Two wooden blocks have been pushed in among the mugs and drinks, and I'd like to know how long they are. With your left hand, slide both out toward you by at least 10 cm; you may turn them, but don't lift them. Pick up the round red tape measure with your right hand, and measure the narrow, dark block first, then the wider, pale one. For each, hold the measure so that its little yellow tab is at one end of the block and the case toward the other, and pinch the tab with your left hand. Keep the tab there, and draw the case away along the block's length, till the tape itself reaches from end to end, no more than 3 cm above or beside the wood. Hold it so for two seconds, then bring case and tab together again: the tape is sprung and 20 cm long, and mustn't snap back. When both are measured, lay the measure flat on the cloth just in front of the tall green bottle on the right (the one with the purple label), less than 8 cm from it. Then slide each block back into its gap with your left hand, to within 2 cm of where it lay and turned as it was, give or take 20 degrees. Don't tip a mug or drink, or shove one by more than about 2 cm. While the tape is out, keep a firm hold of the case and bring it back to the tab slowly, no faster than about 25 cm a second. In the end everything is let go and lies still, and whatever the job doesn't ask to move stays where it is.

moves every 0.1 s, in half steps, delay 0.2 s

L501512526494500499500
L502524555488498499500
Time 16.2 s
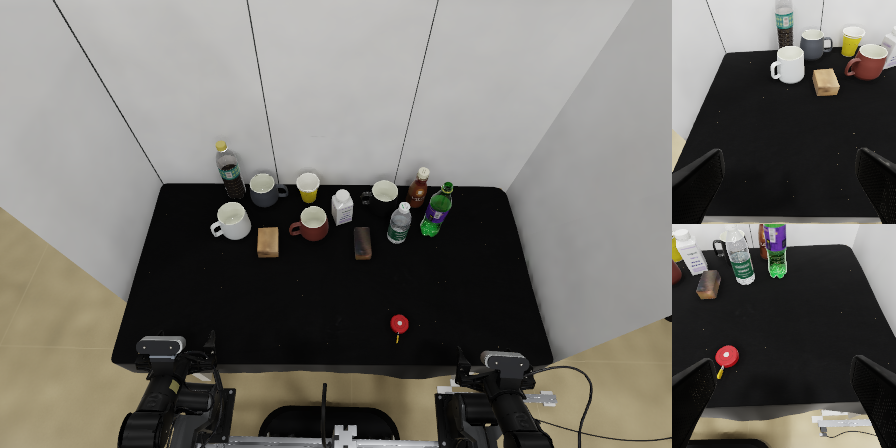C559 R583710295502553585600502496101 L425708303493553585600506504101

L506534575486498498500
L505536583486498498500
L507534583486498496500
L505524565490498497500
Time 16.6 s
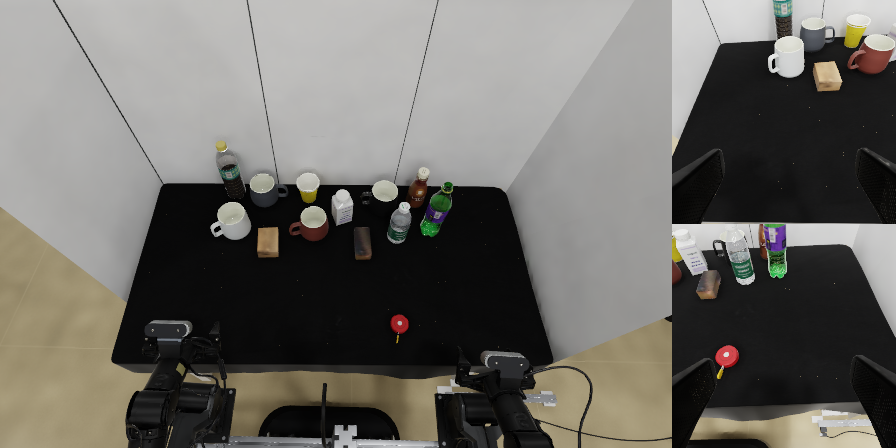C559 R583710295502553585600502496101 L426712311493559581600506504101

L505526563490498497500
L506532569488498499500
L509538578486496498500
L507530561490496499500
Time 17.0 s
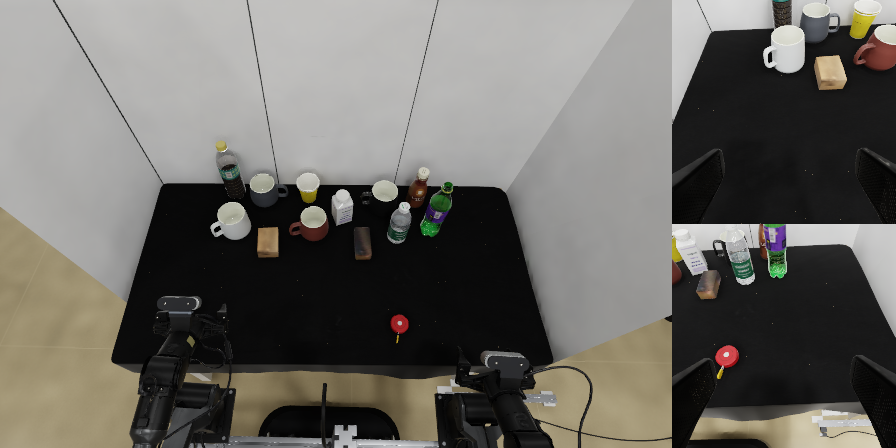C559 R583710295502553585600502496101 L427717322493565575600505505101

L511528562490498499494
L514528570490500497494
L519532581488500497500
L515522564492498497500
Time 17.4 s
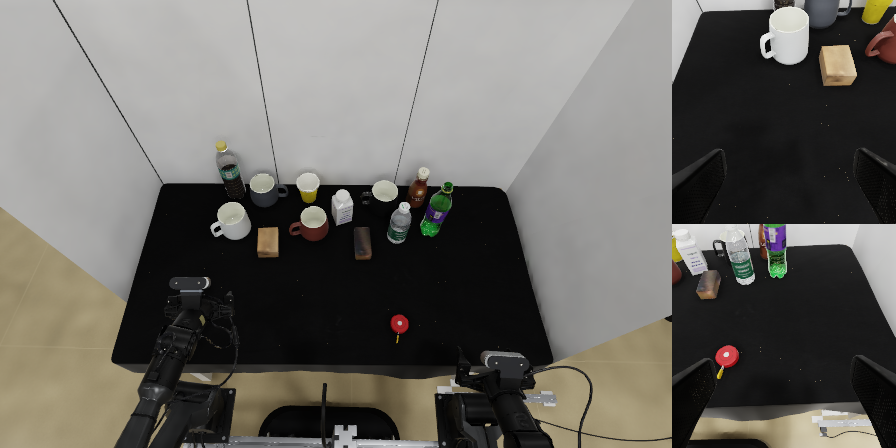C559 R583710295502553585600502496101 L427723331492571570600505506098

L517524562492498497500
L521530567490498499500
L525534577488500499500
L521526563490500497500
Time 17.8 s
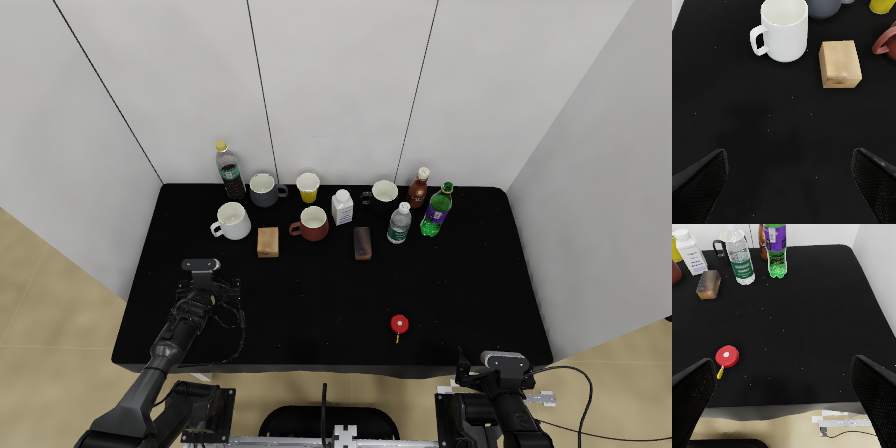C559 R583710295502553585600502496101 L430729342492577563600504507095

L525528561490500497500
L529532564488498497500
L534538572486498496500
L526530555490498497500
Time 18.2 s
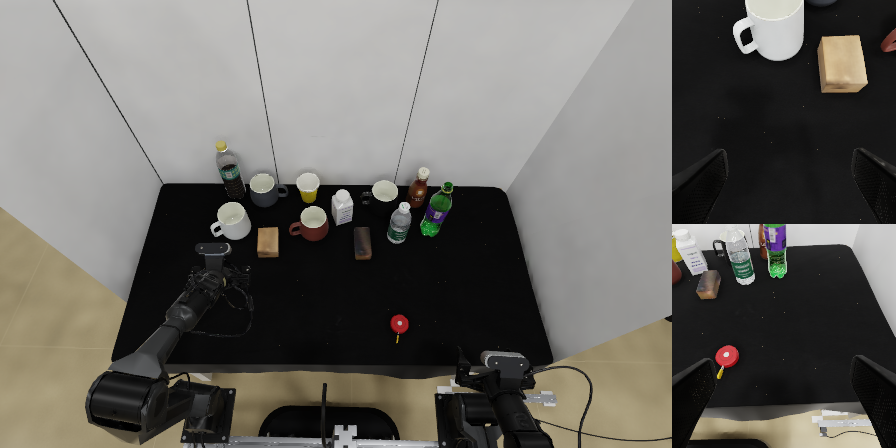C559 R583710295502553585600502496101 L433735352492583555600505507095

L528532553490500499495
L534536556486498496495
L539542565484498496500
L531534548486498498500
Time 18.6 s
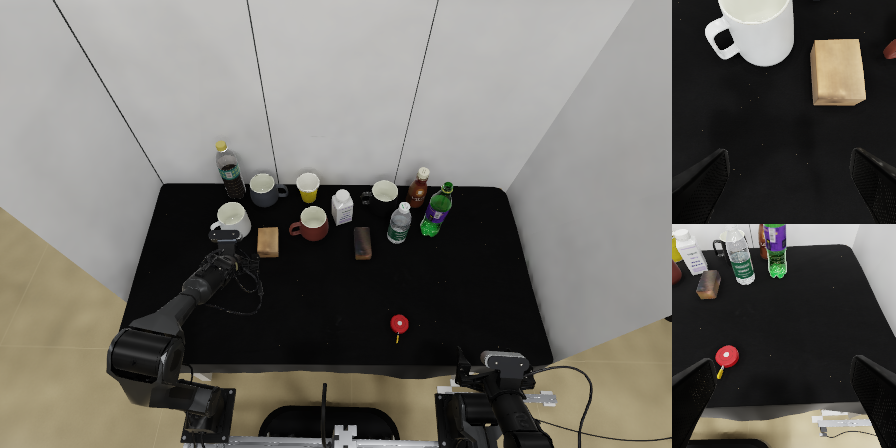C559 R583710295502553585600502496101 L438741363493586550600504507092

L532534542486498498500
L532534538486498498500
L532532538486498498500
L529528531488498499500
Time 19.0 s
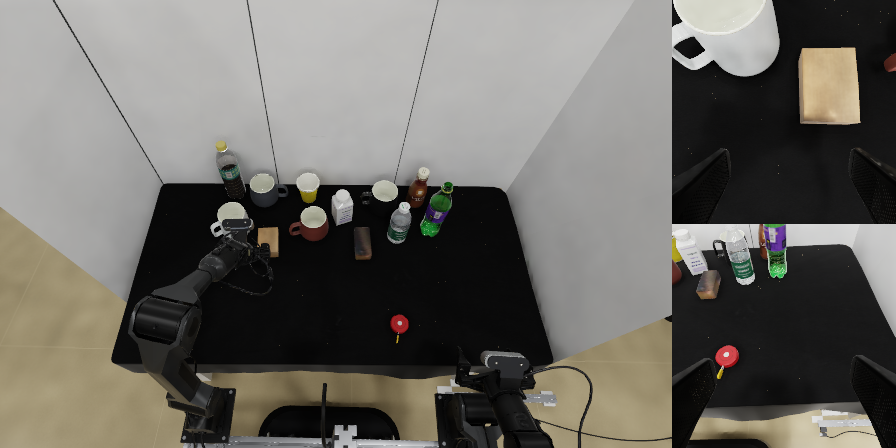C559 R583710295502553585600502496101 L442746371493589544600504508091

L523524525490500499500
L516516516492500499500
L515514512492500499500
L515512510494500499500
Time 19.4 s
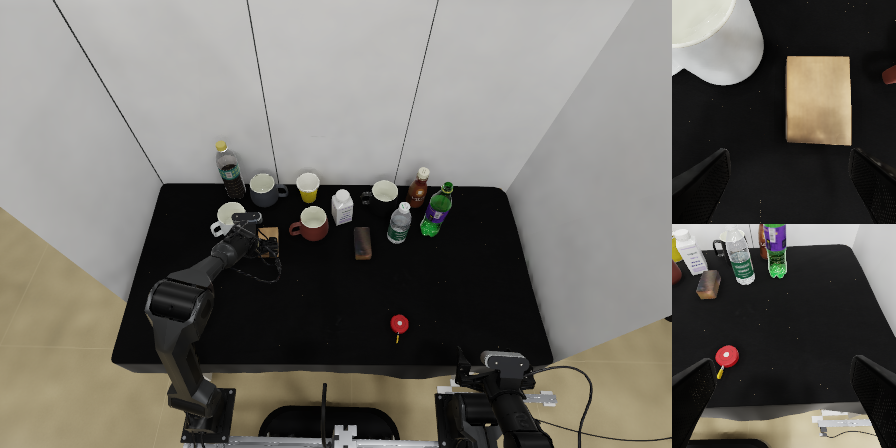C559 R583710295502553585600502496101 L447751377493592538600503509091

L515512510494500499500
L515512510
L515512510494500499500
L515510508494500499500
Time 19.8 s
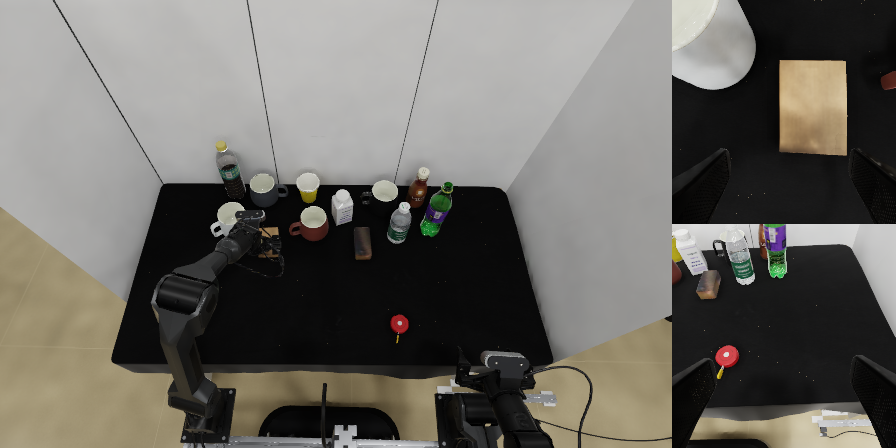C559 R583710295502553585600502496101 L448753380494593536599503510091

L511508505
L510506501
L506504499
L506502499
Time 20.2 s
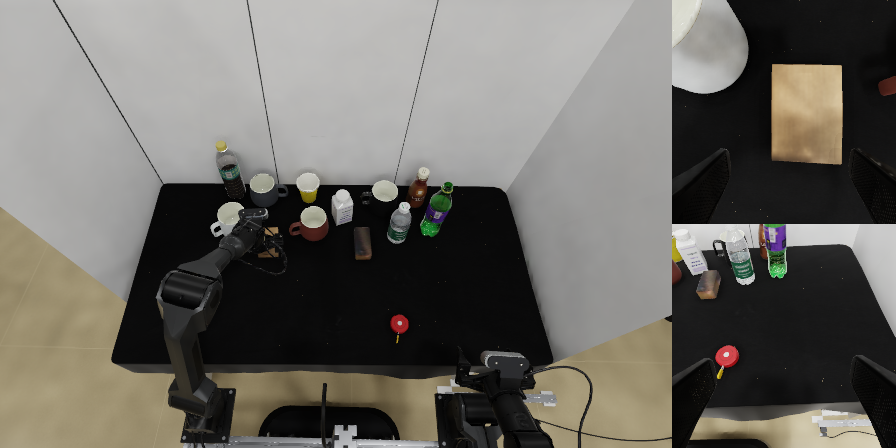C559 R583710295502553585600502496101 L450754381494594534599503510091

L504502498
L504502498
L504502498
hold
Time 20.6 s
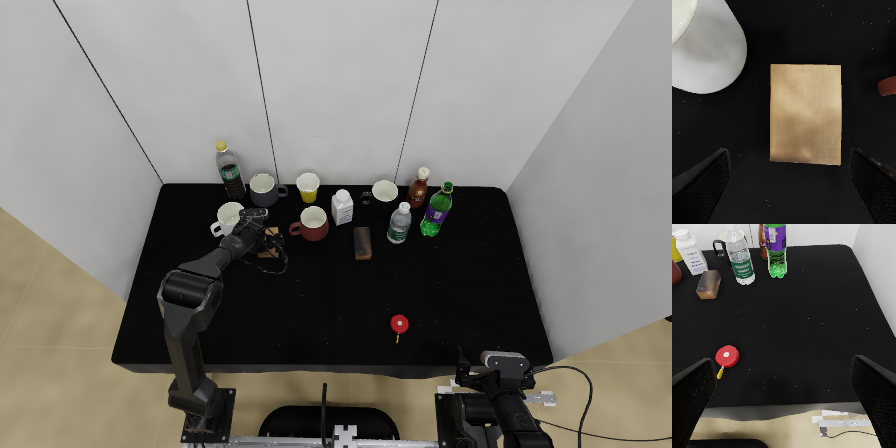C559 R583710295502553585600502496101 L450755381494594534599503510091

hold
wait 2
L513506506500502500500
L525512513500504500500
L522530519
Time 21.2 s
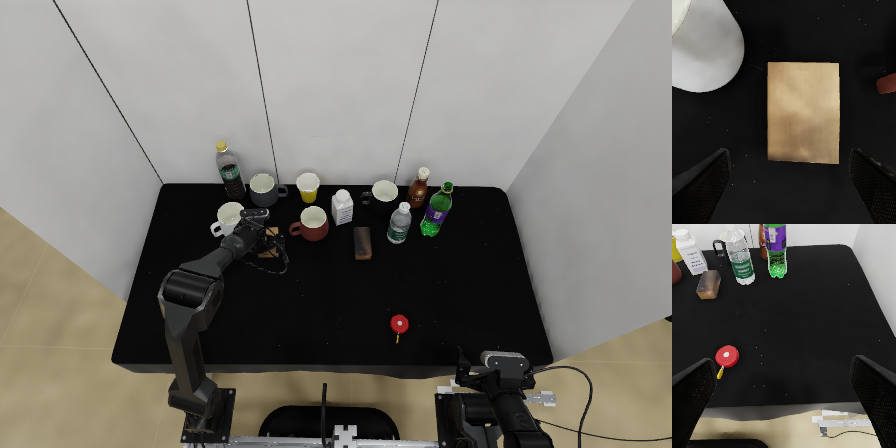C559 R583710295502553585600502496101 L451755381494594533600503509091

L510544521
L500544520
L498538520
L496520518
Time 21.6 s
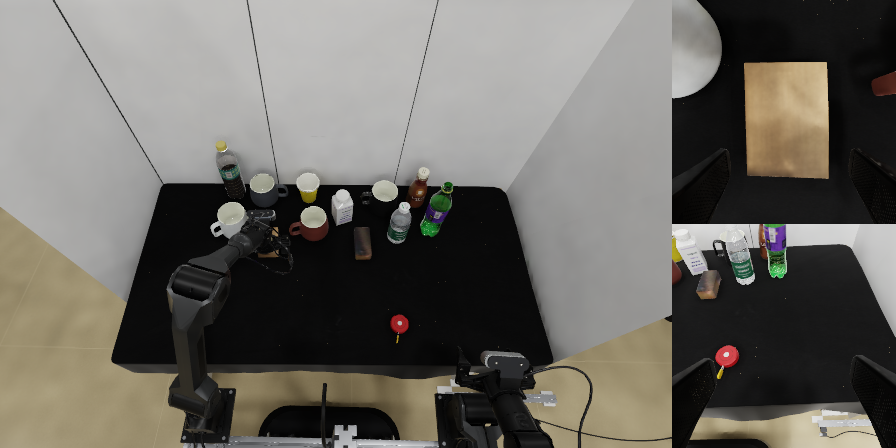C559 R583710295502553585600502496101 L454761383494595531600504507091

L496506516
L495498511
L495494511
L495496509504498500466
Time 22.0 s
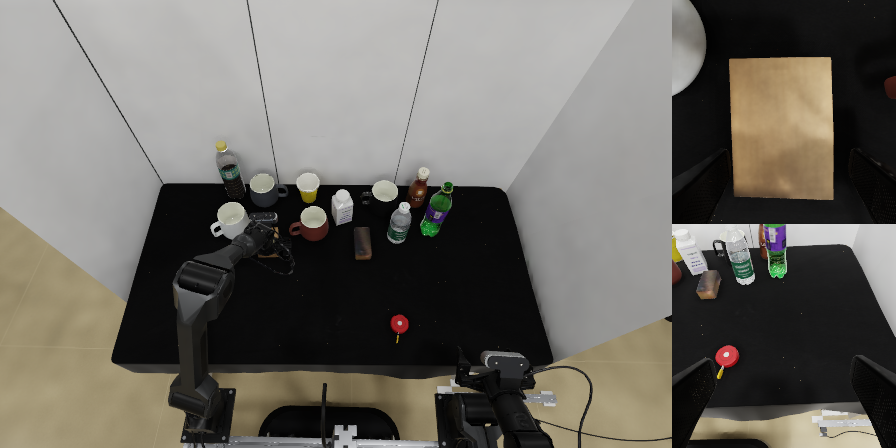C559 R583710295502553585600502496101 L454765384495595531600503507091

L495496509504498500466
L494498483504508500481
L495502457502520500493
L500504432500534500493
